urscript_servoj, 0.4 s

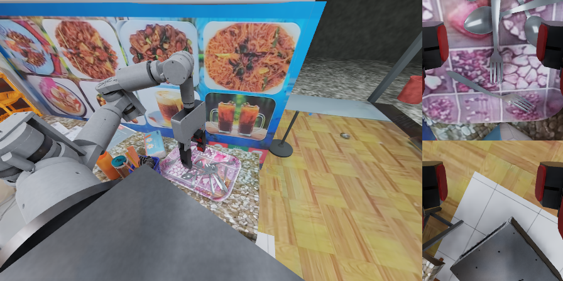R joints 64 40 -13 -115 -53 -99 -74, 416 -425 261, 29 0 -96, -65 -73 -19, 106. L joints -9 54 -10 -95 -99 104 23, 476 383 91, 0 0 -100, -100 -7 0, 106. Torso joints 494. Base. Head 35 43. Camera 123 32 665, 60 42 -68, 57 -82 0
servoj([1.1225, 0.6940, -0.2336, -2.0026, -0.9244, -1.7317, -1.2862]) # right
rq_move(0) # right
servoj([-0.1595, 0.9353, -0.1682, -1.6647, -1.7274, 1.8176, 0.3940]) # left
rq_move(0) # left
set_torso([0.494])
set_base([0.000, 0.000, 0.0000])
set_head([0.6091, 0.7491])

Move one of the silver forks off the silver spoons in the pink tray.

servoj([-0.1473, 0.9262, -0.1630, -1.6803, -1.7146, 1.8074, 0.3895]) # left
rq_move(70) # left
set_base([0.000, 0.000, 0.0001])
set_head([0.6069, 0.7486])
